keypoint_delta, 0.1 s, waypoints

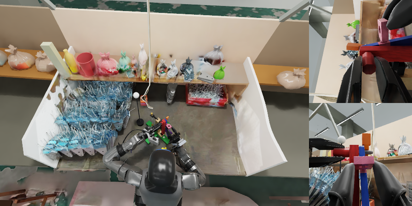R 98 894 417, -42 -68 60, 83 -2 56, 23. L 40 865 426, 82 -2 57, 1 100 3, 16. Camera 1120, 0 83 56, 100 -1 0

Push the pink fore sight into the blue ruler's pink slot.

R496503506520499513481500487 L500500501500485497501515498
